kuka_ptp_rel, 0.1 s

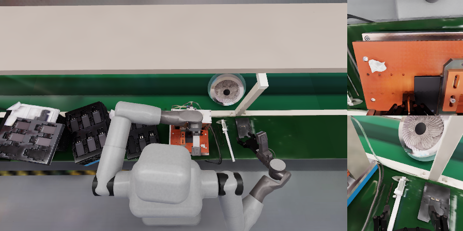R joints -41 16 61 -118 10 24 71, 263 -438 153, 76 32 -57, 38 -93 -1, 70. L joints -93 -9 105 -85 -5 0 -71, 277 -154 124, -1 -6 -100, 2 100 -6, 3. Camera -7 -34 1206, 36 1 -93, 0 -100 -1

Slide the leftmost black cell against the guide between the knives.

L: PTP_REL {A1 -1.12, A2 -0.53, A3 1.12, A4 0.22, A5 -1.77, A6 -0.21, A7 1.31}
